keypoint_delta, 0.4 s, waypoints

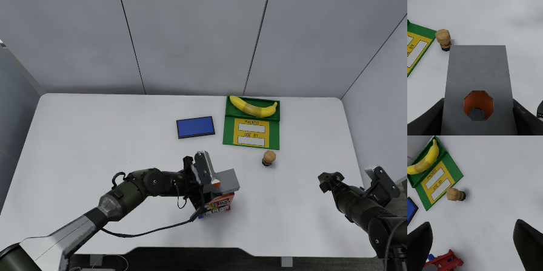R 330 685 212, -2 79 61, 68 45 -57, 74. L 42 740 236, 70 69 20, 27 0 -96, 53. Camera 952, 2 89 46, 100 -2 0

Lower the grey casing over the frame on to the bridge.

R500500500504502497497498503 L500518501498501505500502495
